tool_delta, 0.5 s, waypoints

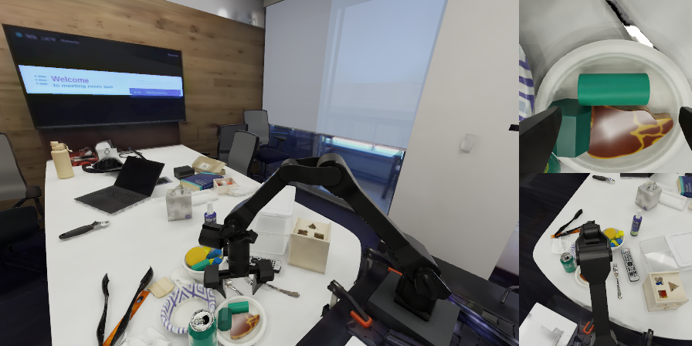R -39 537 473, 1 100 0, 99 -1 16, 75. Camera 612, 1 34 94, 100 -4 0

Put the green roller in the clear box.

R499497541501499499499
